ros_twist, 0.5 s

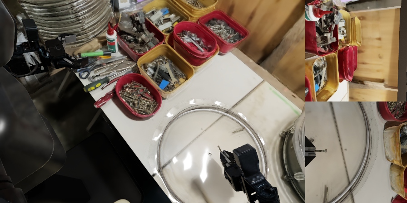R 430 -337 88, 27 63 -73, 96 -27 13, 3. L 261 231 222, 96 -12 -24, -12 -99 1, 107. Camera 167 -280 761, 26 34 -90, 80 -60 0

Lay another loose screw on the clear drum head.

right_twist: {linear: {x: -0.143, y: -0.173, z: -0.047}, angular: {x: -0.37, y: 0.31, z: 0.17}}
right_gripper: {position: 0.000}
left_twist: {linear: {x: 0.000, y: 0.000, z: 0.000}, angular: {x: 0.00, y: 0.00, z: 0.00}}
left_gripper: {position: 0.106}
